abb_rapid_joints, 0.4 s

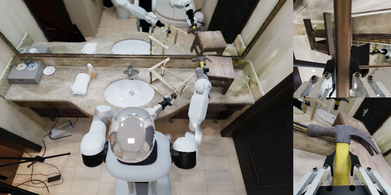R joints -32 71 41 89 -30 -40 -30, 726 -457 310, 92 -22 -32, -5 -88 47, 27. L joints 8 -79 70 -75 128 13 30, 550 -269 132, 69 -71 -13, 72 69 7, 21. Camera -160 -36 1294, 50 1 -86, 2 -100 1
T_ROB_R: MoveAbsJ [-32.2,71.1,41.4,89.2,-30.0,-39.7,-29.6], vmax, fine, tool0;
T_ROB_R: g_MoveTo 26.9;
T_ROB_L: MoveAbsJ [7.9,-79.3,70.0,-75.4,128.5,12.7,30.0], vmax, fine, tool0;
T_ROB_L: g_MoveTo 21.3;

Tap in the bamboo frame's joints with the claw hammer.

T_ROB_R: MoveAbsJ [-20.1,79.9,53.8,80.9,-49.6,-41.6,-43.2], vmax, fine, tool0;
T_ROB_R: g_MoveTo 0.0;
T_ROB_L: MoveAbsJ [7.3,-77.4,62.2,-83.7,121.5,8.4,29.3], vmax, fine, tool0;
T_ROB_L: g_MoveTo 0.0;
